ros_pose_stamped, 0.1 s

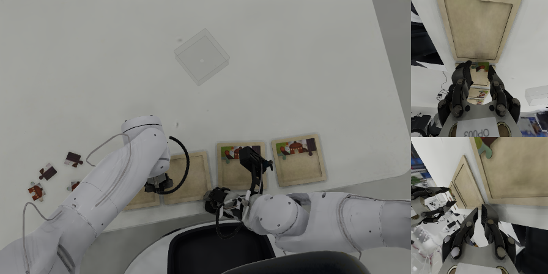R 335 16 16, 43 57 -71, -42 -56 -71, 7. L 402 119 33, -3 0 -100, 100 6 -3, 34. Camera 131 59 1392, 24 -4 -97, -18 -98 0
right_pose: {position: {x: 0.3345, y: 0.0157, z: 0.0159}, orientation: {x: -0.876, y: 0.292, z: -0.122, w: 0.364}}
right_gripper: {position: 0.0066}
left_pose: {position: {x: 0.4018, y: 0.1188, z: 0.0332}, orientation: {x: -0.684, y: -0.729, z: 0.010, w: 0.008}}
left_gripper: {position: 0.0338}

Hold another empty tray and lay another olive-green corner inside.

right_gripper: {position: 0.0072}
left_pose: {position: {x: 0.4078, y: 0.1012, z: 0.0320}, orientation: {x: -0.703, y: -0.711, z: 0.010, w: 0.009}}
left_gripper: {position: 0.0319}
